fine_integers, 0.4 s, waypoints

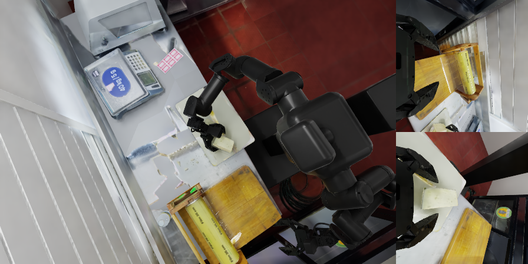R 222 -176 62, -42 55 -72, 79 62 1, 95. L 259 333 253, 77 -23 -60, -26 -96 3, 95. Camera 431 -94 1454, -8 -14 -99, -89 46 0
22242,-17601,6238,-10557,-21821,-4312,9460,25868,33292,25343,26695,-3347,13216,9460

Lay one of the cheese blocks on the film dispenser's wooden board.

21963,-17344,5973,-10551,-21756,-4312,9070,25868,33292,25343,26695,-3347,13216,9460
